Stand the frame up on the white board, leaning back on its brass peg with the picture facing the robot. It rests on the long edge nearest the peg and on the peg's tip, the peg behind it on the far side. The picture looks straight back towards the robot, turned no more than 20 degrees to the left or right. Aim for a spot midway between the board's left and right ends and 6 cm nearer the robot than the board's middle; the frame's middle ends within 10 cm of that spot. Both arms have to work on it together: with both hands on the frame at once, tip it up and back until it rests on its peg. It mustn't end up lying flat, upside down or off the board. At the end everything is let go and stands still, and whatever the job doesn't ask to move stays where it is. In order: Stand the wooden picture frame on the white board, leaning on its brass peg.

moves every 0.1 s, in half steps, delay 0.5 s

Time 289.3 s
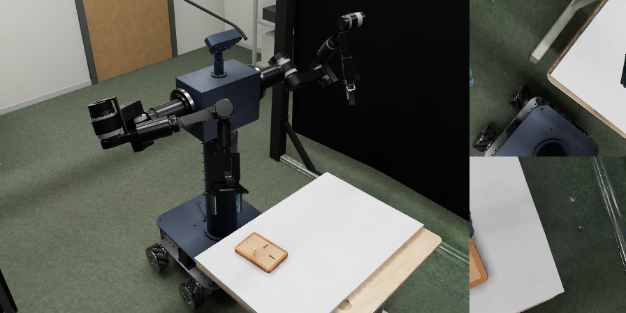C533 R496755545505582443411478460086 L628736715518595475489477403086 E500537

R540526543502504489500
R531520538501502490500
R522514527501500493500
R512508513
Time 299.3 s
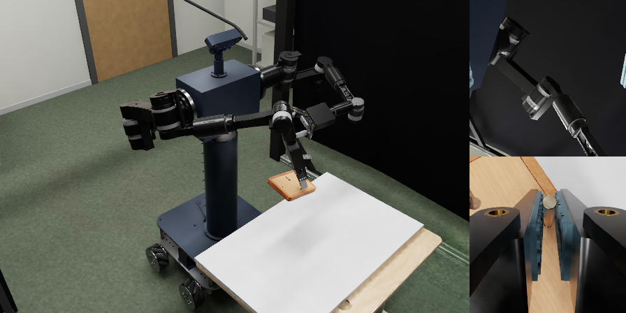C533 R565758594529595510521504402007 L549735657411507456543545422086 E500537

L544586456545480558500
L538586469539482550500
L530582478534484543500
L522572487526488534500
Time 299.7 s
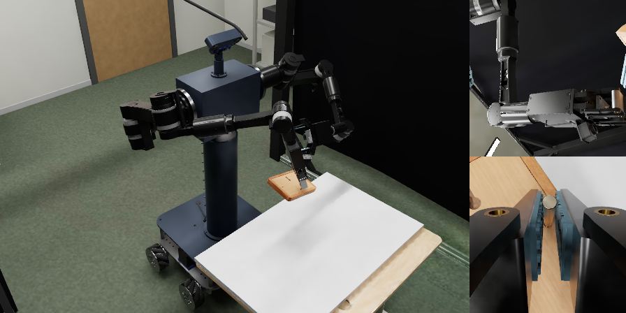C533 R565758594529595510521504402007 L558740639428480434518588455086 E500537

L514554493519492524500
L505530497511496515500
L501510498503498505500
hold
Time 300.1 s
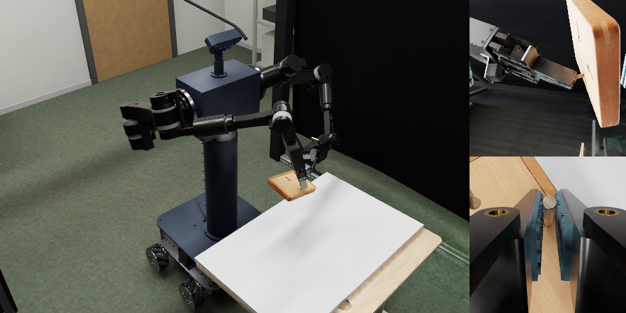C533 R565758594529595510521504402007 L568758630448479417483597486086 E500537

hold
hold
hold
L492500482
